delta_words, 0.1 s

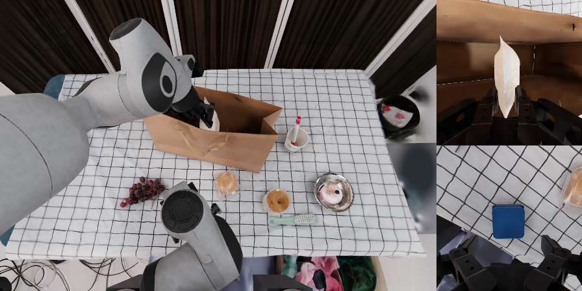R -55 720 46, 1 100 0, 83 0 56, 85. L -40 614 324, 39 92 -10, 89 -40 -20, 20. Camera 842, 0 93 38, 100 0 0

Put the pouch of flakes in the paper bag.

R open 1 L right 24 down 42 away 2 cw 1 tipright 2 close 20
